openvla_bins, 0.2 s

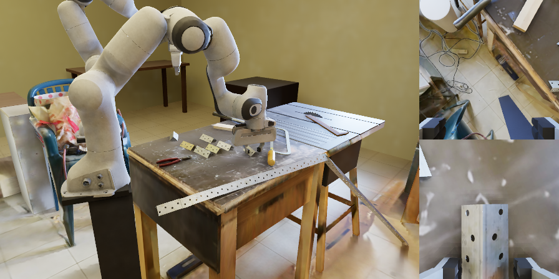R 192 46 1282, 0 93 36, 94 -12 31, 45. L -179 -377 1623, 0 93 36, 5 36 -93, 77. Camera 521, 0 -93 -36

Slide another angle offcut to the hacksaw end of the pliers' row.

128 128 128 128 128 128 155 128 128 128 128 128 128 255
